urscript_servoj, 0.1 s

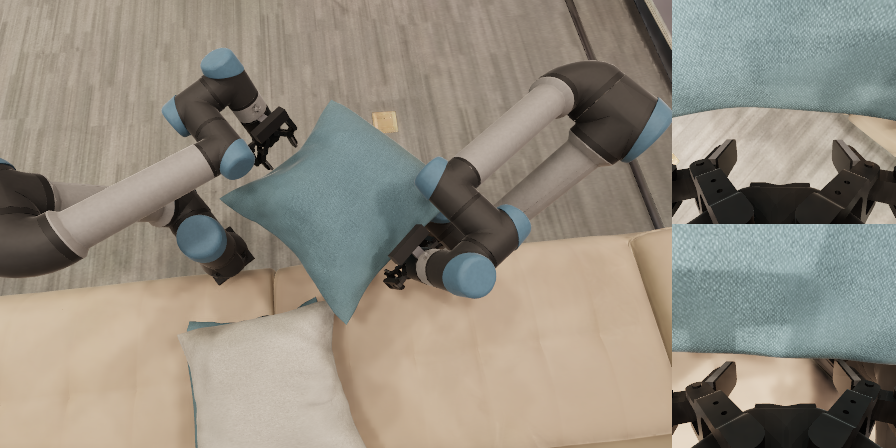R joints -138 -132 132 -89 -113 83, -141 -172 681, 33 20 -92, 62 -78 5, 85. L joints -180 -120 130 -106 -113 81, 185 84 680, -29 -28 -91, -62 78 -5, 85. Camera -294 10 1534, 30 -5 -95, -15 -99 0
servoj([-2.4088, -2.3097, 2.3067, -1.5604, -1.9659, 1.4527]) # right
rq_move(0) # right
servoj([-3.1462, -2.0867, 2.2628, -1.8549, -1.9762, 1.4198]) # left
rq_move(0) # left

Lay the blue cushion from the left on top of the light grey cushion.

servoj([-2.3168, -2.2732, 2.2957, -1.5723, -2.0072, 1.5347]) # right
servoj([-3.2341, -2.1580, 2.2674, -1.8176, -1.9461, 1.3119]) # left
